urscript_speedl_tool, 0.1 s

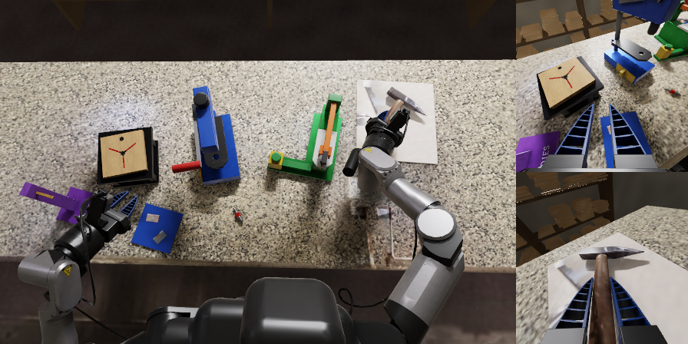R 397 1058 498, 44 44 78, 82 15 -55, 31. L -402 933 203, 34 59 74, 91 1 -42, 27. Camera 1083, -4 96 28, 100 4 0

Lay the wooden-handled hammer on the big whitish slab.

speedl(in_tool([-0.017, -0.001, 0.009, 0.00, 0.00, 0.00]), a=5) # right
rq_move(254) # right
speedl(in_tool([0.000, 0.000, 0.000, 0.00, 0.00, 0.00]), a=5) # left
rq_move(190) # left
